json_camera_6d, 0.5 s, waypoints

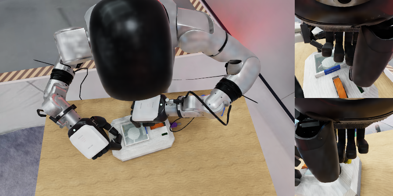R -105 133 637, 49 1 87, 58 74 -34, 0, tips 4 108 211, -9 147 196, -14 78 131, -32 80 122, -51 87 115. L -4 66 668, 12 7 99, 96 24 -13, 5, tips -59 -107 196, -68 -153 184, -50 -79 119, -66 -79 108, -83 -84 96. Camera 895, 0 -40 -92
{"right": {"position": [-0.105, 0.133, 0.637], "rotation": [0.651, -0.669, -0.359, 0.579, 0.743, -0.335], "gripper": 0.000, "thumb": [0.004, 0.108, 0.211], "index": [-0.009, 0.147, 0.196], "middle": [-0.014, 0.078, 0.131], "ring": [-0.032, 0.080, 0.122], "little": [-0.051, 0.087, 0.115]}, "left": {"position": [-0.004, 0.066, 0.668], "rotation": [0.247, -0.968, 0.040, 0.962, 0.240, -0.129], "gripper": 0.005, "thumb": [-0.059, -0.107, 0.196], "index": [-0.068, -0.153, 0.184], "middle": [-0.050, -0.079, 0.119], "ring": [-0.066, -0.079, 0.108], "little": [-0.083, -0.084, 0.096]}}

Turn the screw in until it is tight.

{"right": {"position": [-0.113, 0.145, 0.629], "rotation": [0.781, -0.465, -0.417, 0.300, 0.865, -0.402], "gripper": 0.000, "thumb": [0.004, 0.108, 0.211], "index": [-0.009, 0.147, 0.196], "middle": [-0.014, 0.078, 0.131], "ring": [-0.032, 0.080, 0.122], "little": [-0.051, 0.087, 0.115]}, "left": {"position": [0.004, 0.066, 0.675], "rotation": [0.241, -0.970, 0.023, 0.958, 0.234, -0.164], "gripper": 0.004, "thumb": [-0.059, -0.106, 0.196], "index": [-0.069, -0.154, 0.184], "middle": [-0.050, -0.079, 0.119], "ring": [-0.066, -0.079, 0.108], "little": [-0.083, -0.084, 0.096]}}
